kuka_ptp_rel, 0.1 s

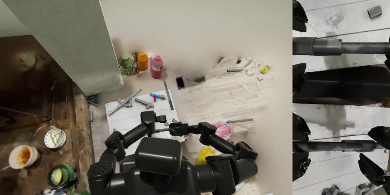R joints -10 -51 53 -92 7 2 29, 315 -150 142, 21 58 -79, 97 0 25, 20. L joints -36 5 -71 -66 -35 57 -78, 313 17 135, -26 -1 -97, -97 0 26, 61. Camera 57 43 1509, 37 -2 -93, -9 -100 -1

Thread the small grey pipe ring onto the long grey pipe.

R: GRIP(0.1)
L: PTP_REL {A1 -0.44, A2 1.74, A3 -0.17, A4 -2.57, A5 -0.43, A6 0.85, A7 -1.48}
